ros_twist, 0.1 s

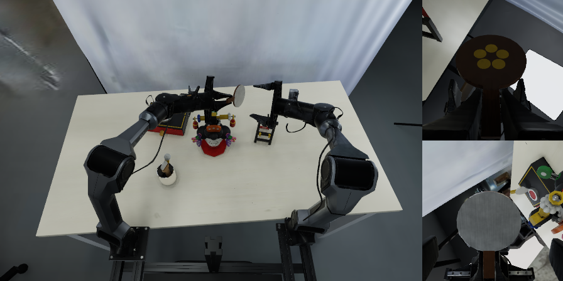R 391 -176 288, 56 78 -29, -54 8 -84, 99. L 395 -74 302, 30 -91 -28, 52 -9 85, 16. Camera -161 4 934, 53 -2 -85, -5 -100 -1

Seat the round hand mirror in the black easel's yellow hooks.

right_twist: {linear: {x: 0.000, y: 0.000, z: 0.000}, angular: {x: 0.00, y: 0.00, z: 0.00}}
right_gripper: {position: 0.100}
left_twist: {linear: {x: -0.002, y: 0.002, z: -0.006}, angular: {x: 0.03, y: -0.01, z: 0.02}}
left_gripper: {position: 0.000}
